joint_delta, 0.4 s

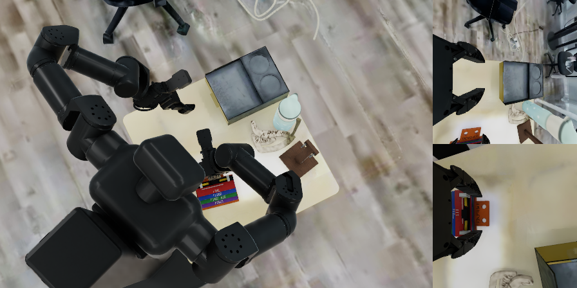R joints -55 -15 106 -89 -106 52 -51, 204 -5 22, 0 -1 -100, 85 -53 1, 93. L joints -48 76 -95 -125 83 16 36, 331 241 133, 49 -18 -86, -34 -94 0, 75. Camera 9 -213 1981, 14 14 -98, 69 -72 0

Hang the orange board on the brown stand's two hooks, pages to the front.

R526507486528537510520501 L500500500500500500500501
